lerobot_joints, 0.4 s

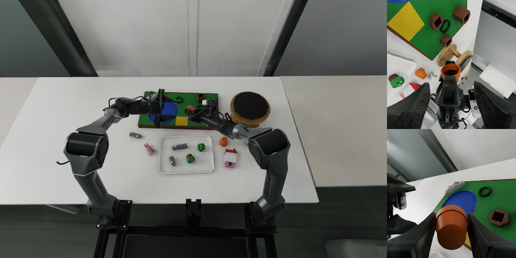R joints 25 111 -54 -40 -43 62, 422 -9 149, 62 74 -27, 51 -64 -58, 43. L joints -7 106 -69 -80 55 -14, 406 65 184, 30 -83 -46, 65 -17 74, 63. Camera -137 -21 907, 52 0 -86, 0 -100 0
{"right_j1.pos": 24.8, "right_j2.pos": 111.4, "right_j3.pos": -54.3, "right_j4.pos": -39.7, "right_j5.pos": -42.7, "right_j6.pos": 62.2, "right_grip.pos": 43, "left_j1.pos": -7.3, "left_j2.pos": 105.6, "left_j3.pos": -68.7, "left_j4.pos": -80.1, "left_j5.pos": 54.7, "left_j6.pos": -14.2, "left_grip.pos": 63}

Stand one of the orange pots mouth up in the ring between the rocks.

{"right_j1.pos": 23.3, "right_j2.pos": 115.0, "right_j3.pos": -57.8, "right_j4.pos": -44.2, "right_j5.pos": -51.3, "right_j6.pos": 66.7, "right_grip.pos": 29, "left_j1.pos": -10.7, "left_j2.pos": 112.0, "left_j3.pos": -73.3, "left_j4.pos": -86.1, "left_j5.pos": 55.0, "left_j6.pos": -14.6, "left_grip.pos": 62}
